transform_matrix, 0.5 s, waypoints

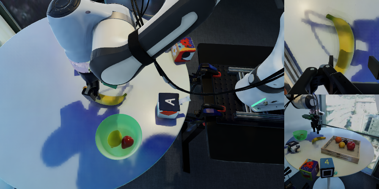R 628 108 101, -2 0 -100, 18 98 0, 64. Camera 465 406 676, 2 -45 -89, -100 -7 1
matrix: -0.983 0.185 -0.022 0.628 0.185 0.983 0.000 0.108 0.022 -0.004 -1.000 0.101; gripper: 0.064

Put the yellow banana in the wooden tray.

matrix: -0.986 0.166 0.001 0.629 0.166 0.986 0.003 0.111 0.000 0.003 -1.000 0.014
